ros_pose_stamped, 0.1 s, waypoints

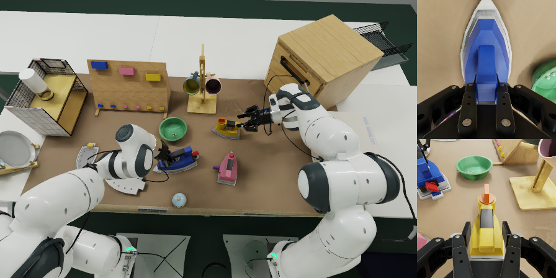R 582 -161 116, 10 85 -52, 99 -12 0, 49. L 394 151 74, 16 -32 -94, 92 40 2, 25. Camera -28 -24 1046, 48 1 -88, 3 -100 1
right_pose: {position: {x: 0.5818, y: -0.1606, z: 0.1161}, orientation: {x: -0.651, y: -0.579, z: -0.366, w: 0.327}}
right_gripper: {position: 0.0493}
left_pose: {position: {x: 0.3943, y: 0.1505, z: 0.0741}, orientation: {x: 0.540, y: 0.822, z: -0.089, w: 0.156}}
left_gripper: {position: 0.0249}

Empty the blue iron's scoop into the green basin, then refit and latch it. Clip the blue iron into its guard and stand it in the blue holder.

right_pose: {position: {x: 0.5827, y: -0.1604, z: 0.1166}, orientation: {x: -0.654, y: -0.579, z: -0.364, w: 0.324}}
right_gripper: {position: 0.0497}
left_pose: {position: {x: 0.4016, y: 0.1475, z: 0.0634}, orientation: {x: 0.545, y: 0.820, z: -0.092, w: 0.145}}
left_gripper: {position: 0.0002}
